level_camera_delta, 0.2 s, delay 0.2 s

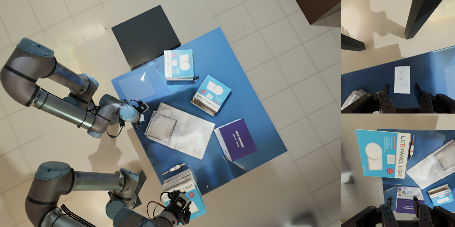R 67 990 -280, 43 88 21, -46 2 89, 44. L -204 1358 101, 1 100 0, -21 0 98, 51. Camera 1420, 0 100 10, 100 0 0

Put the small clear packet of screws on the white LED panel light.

R500500500500500500501 L498505499500500501499
